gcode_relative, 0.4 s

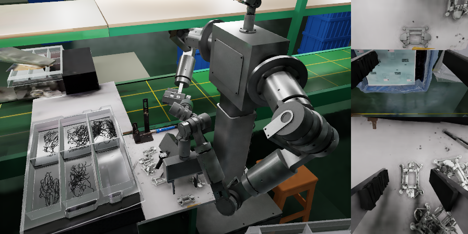R 373 91 69, 54 6 -84, 11 -99 0, 57. L 317 254 111, 0 5 -100, -100 0 0, 94. Camera 608 947 985, -28 -78 -56, -94 34 0

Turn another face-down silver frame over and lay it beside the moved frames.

T1 G91 G1 X1.7 Y0.7 Z-35.2 A0.0 B0.0 C0.0 S57.5
T2 G91 G1 X0.0 Y0.0 Z0.0 A0.0 B0.0 C0.0 S93.3
